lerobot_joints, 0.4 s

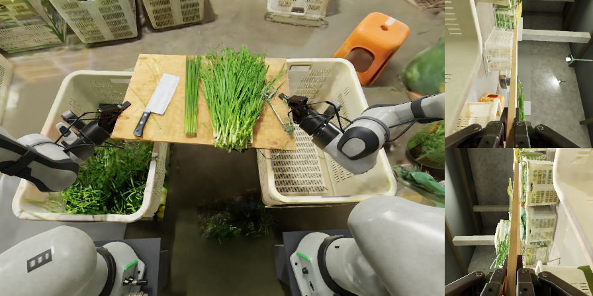R joints -65 44 39 -144 110 116 -100, 526 -249 104, 79 61 -4, -4 -3 -100, 10. L joints 32 37 -1 -141 -108 91 86, 514 308 94, 77 -64 1, 2 5 100, 10. Camera 69 0 711, 40 -4 -92, -4 -100 2
{"right_j1.pos": -64.6, "right_j2.pos": 43.7, "right_j3.pos": 38.7, "right_j4.pos": -144.5, "right_j5.pos": 110.2, "right_j6.pos": 116.4, "right_j7.pos": -99.6, "right_grip.pos": 11, "left_j1.pos": 32.2, "left_j2.pos": 37.0, "left_j3.pos": -1.4, "left_j4.pos": -141.3, "left_j5.pos": -107.7, "left_j6.pos": 90.6, "left_j7.pos": 85.5, "left_grip.pos": 11}

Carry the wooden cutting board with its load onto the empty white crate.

{"right_j1.pos": -68.5, "right_j2.pos": 43.3, "right_j3.pos": 34.3, "right_j4.pos": -139.6, "right_j5.pos": 99.3, "right_j6.pos": 112.8, "right_j7.pos": -91.3, "right_grip.pos": 1, "left_j1.pos": 28.1, "left_j2.pos": 31.5, "left_j3.pos": -6.7, "left_j4.pos": -150.2, "left_j5.pos": -116.5, "left_j6.pos": 92.9, "left_j7.pos": 92.7, "left_grip.pos": 0}
